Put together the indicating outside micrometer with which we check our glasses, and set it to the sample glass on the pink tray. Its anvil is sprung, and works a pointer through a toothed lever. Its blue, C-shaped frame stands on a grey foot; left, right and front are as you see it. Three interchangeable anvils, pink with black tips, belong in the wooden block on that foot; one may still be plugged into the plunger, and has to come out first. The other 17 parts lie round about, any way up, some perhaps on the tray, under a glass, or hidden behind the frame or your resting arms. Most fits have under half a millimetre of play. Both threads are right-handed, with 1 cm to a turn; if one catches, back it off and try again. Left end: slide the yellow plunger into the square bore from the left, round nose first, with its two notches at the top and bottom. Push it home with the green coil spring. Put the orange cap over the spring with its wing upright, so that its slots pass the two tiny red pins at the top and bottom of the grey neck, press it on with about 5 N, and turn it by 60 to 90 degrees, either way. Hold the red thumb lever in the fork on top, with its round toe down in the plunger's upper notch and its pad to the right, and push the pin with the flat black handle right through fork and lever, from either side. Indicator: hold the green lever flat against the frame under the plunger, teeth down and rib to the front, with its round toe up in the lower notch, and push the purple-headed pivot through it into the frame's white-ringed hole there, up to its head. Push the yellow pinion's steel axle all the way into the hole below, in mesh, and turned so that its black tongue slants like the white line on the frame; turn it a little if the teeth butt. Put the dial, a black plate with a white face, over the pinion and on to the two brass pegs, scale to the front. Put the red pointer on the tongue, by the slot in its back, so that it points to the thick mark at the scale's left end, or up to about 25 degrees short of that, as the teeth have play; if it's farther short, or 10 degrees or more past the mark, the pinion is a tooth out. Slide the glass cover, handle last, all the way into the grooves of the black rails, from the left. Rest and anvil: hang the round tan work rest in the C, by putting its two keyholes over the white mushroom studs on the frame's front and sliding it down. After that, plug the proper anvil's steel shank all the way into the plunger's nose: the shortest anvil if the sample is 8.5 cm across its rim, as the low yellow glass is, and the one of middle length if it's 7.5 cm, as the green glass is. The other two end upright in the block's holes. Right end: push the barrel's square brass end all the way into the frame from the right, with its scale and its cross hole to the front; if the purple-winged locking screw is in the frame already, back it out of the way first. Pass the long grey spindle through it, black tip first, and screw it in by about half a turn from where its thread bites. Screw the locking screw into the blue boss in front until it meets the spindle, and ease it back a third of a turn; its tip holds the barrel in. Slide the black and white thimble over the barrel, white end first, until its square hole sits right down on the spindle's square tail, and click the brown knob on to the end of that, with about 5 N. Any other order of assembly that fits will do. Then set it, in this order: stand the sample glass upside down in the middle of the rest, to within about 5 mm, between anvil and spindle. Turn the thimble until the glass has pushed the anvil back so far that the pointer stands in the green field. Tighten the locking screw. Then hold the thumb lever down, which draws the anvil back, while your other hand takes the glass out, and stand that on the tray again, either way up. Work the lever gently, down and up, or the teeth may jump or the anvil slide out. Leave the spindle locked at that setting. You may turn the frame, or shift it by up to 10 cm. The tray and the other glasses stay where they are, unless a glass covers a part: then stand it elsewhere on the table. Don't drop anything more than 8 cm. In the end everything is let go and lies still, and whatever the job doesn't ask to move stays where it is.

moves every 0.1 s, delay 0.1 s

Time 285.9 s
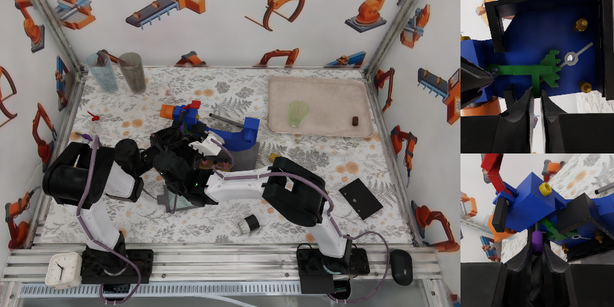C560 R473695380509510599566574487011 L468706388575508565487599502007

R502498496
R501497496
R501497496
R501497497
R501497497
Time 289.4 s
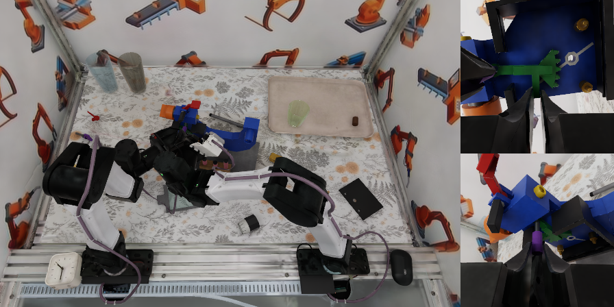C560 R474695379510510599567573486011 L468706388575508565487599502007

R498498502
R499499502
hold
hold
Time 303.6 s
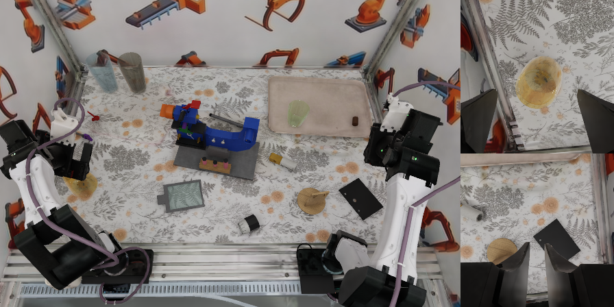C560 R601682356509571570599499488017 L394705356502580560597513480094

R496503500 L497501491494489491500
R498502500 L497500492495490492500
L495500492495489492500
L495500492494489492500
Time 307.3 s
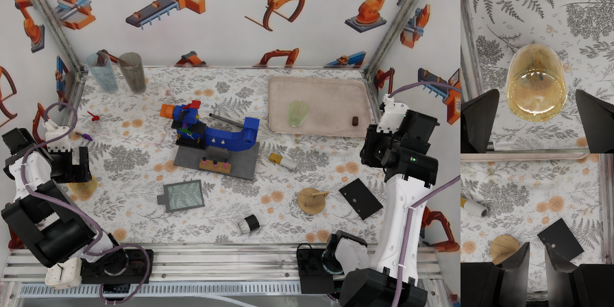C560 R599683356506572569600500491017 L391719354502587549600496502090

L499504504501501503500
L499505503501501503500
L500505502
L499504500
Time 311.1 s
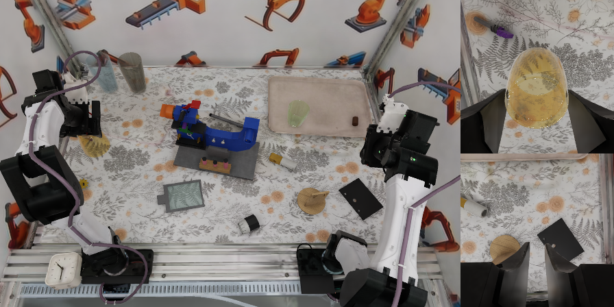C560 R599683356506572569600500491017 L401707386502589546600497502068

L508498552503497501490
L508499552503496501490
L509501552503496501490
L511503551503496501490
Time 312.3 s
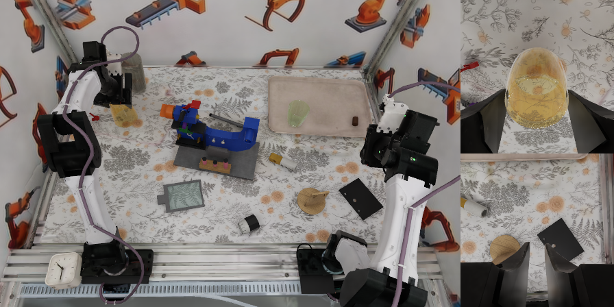C560 R599683356506572569600500491017 L416713419502588547600497501068

L504506523504499501490
L501510518504499501490
L497508517504498501490
L496511515504498501490
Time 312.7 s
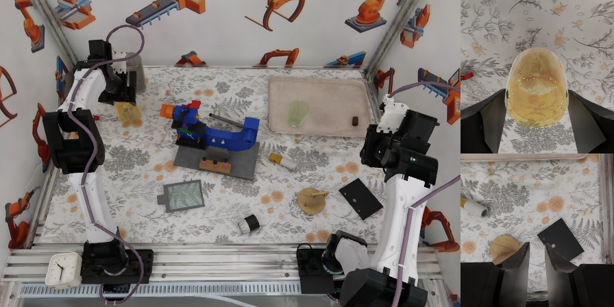C560 R599683356506572569600500491017 L419714422503587549600498499068

L496515512502498501490
L496518510
L496516510
L496516509
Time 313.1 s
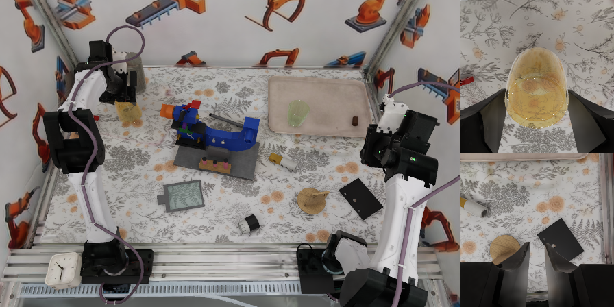C560 R599683356506572569600500491017 L419716423502587550600498499068

L497517507
L497517506500498500490
L497513507
L496508509
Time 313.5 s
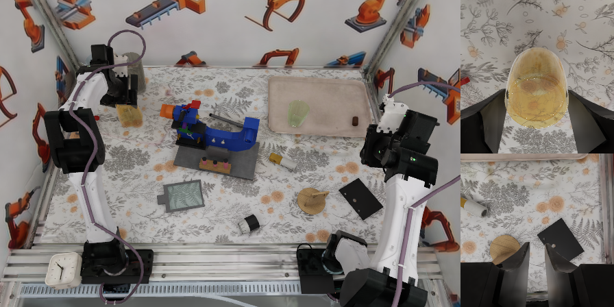C560 R599683356506572569600500491017 L419719422502587549600498499068

L496508510
L496508509
L496508509
L496508509
L496507508
L497503506
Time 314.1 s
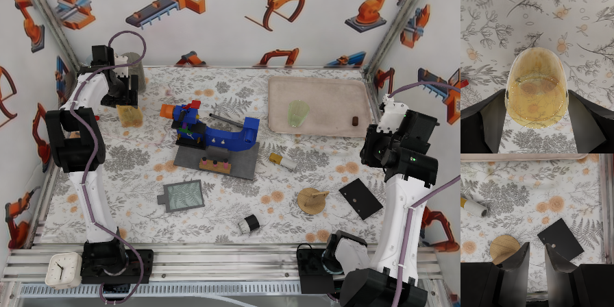C560 R599683356506572569600500491017 L419720424502587550600498500068

L497503504
L498503502
L499503501
L500503499
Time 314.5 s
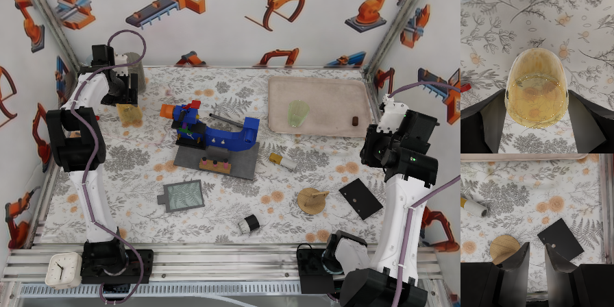C560 R599683356506572569600500491017 L418720425501586551600498501068

L500502498
L500503498
L501503498
L501502498
L501502498
L500503498
L500502497
L501501499
L501501501500500500490
L501501500500500500523
L500501498500500500523
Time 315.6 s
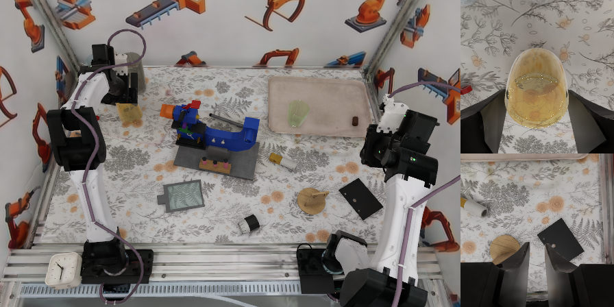C560 R599683356506572569600500491017 L418720426501586551600498501068

L500501498500500500521
L500496498
L500493499
L500493499
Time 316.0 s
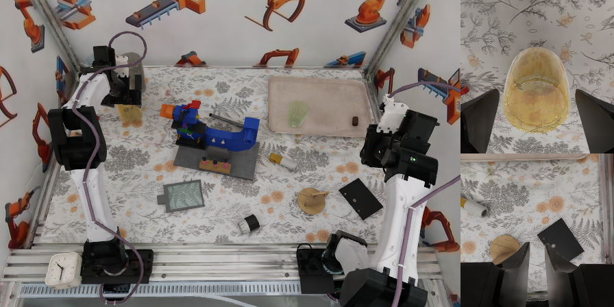C560 R599683356506572569600500491017 L418722425501587550600498501090

L500492500
L500490501
L500489502
L499488503
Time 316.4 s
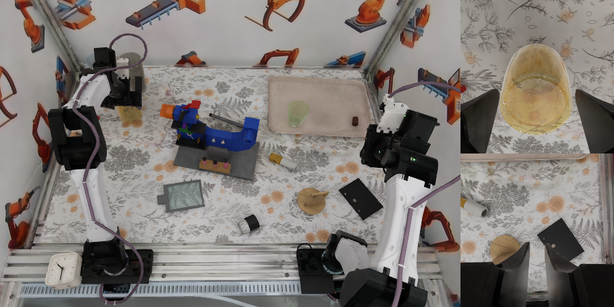C560 R599683356506572569600500491017 L418723425501587549600498501090

L499488503
L500488503
L500490502
L500493502
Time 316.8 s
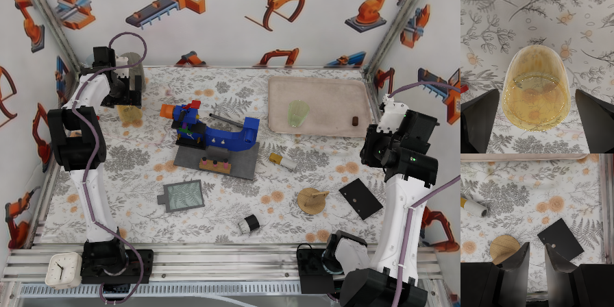C560 R599683356506572569600500491017 L418722425501587550600498501090

L500498501
hold
L500502500
L500502500
L500502500
L500502500
L500502500
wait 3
L500501498498500499500
L500499497
L501495496497500499500
L502491495497500499500
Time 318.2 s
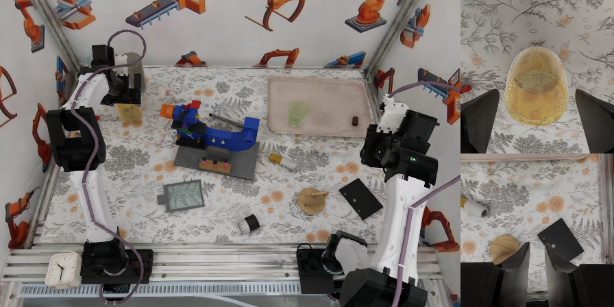C560 R599683356506572569600500491017 L418720425501586551600498501090

L502484493496500499500
L502481491495500499500
L502479495497500499465
L501480499499500500465
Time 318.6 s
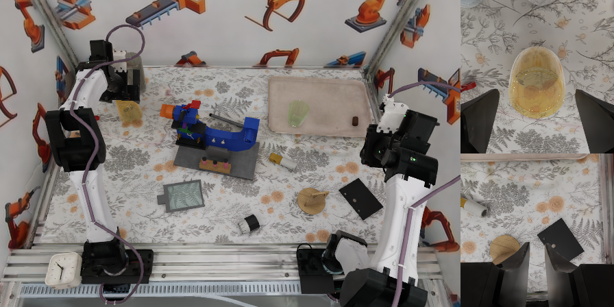C560 R599683356506572569600500491017 L418715426501586552600498501083

L496483487498500500479
L491485475497499500500
L487482462496498500500
L483477454497497500500
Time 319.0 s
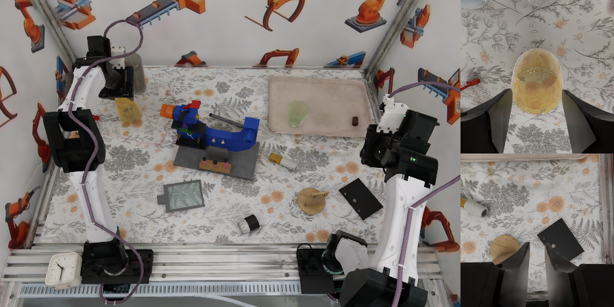C560 R599683356506572569600500491017 L417712424501586551600498501058

L482475454498497500500
L484479453498498500500
L487485452497498501500
L490491453497499500500
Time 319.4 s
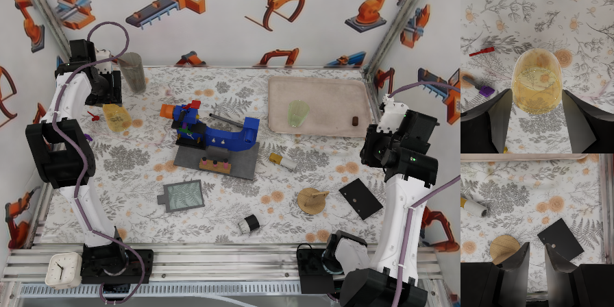C560 R599683356506572569600500491017 L411704410498586551600498508058

L491494453497499500500
L490496452
L491497454498500501500
L491499455498500501500
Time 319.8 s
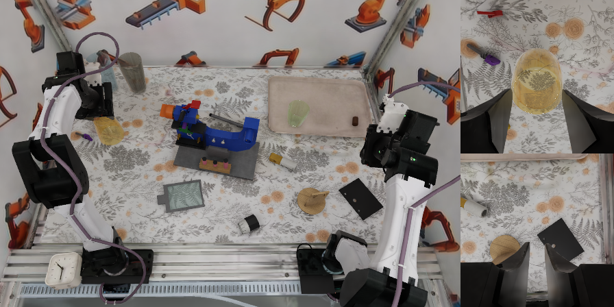C560 R599683356506572569600500491017 L407703395496588548599499512058

L491501457498500500500
L489504455498500500500
L492503468
L492505470499501500500
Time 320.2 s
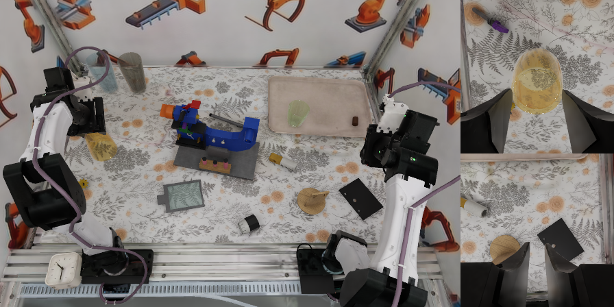C560 R599683356506572569600500491017 L403704381493589546599499516058

L491508469499501500500
L487513460498499500500
L488509469
L488510472501500500500
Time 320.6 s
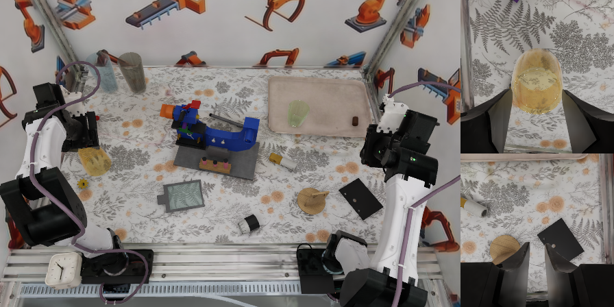C560 R599683356506572569600500491017 L400707371492590543598499519058

L489513473501500500500
L487517468500499500500
L491515473
L494514478500501500500
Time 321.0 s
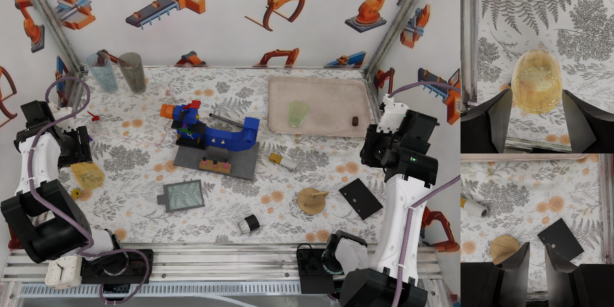C560 R599683356506572569600500491017 L396711361490590542597499525058

L496511483
L497512483501502500500
L497513484500501499500
L498513485
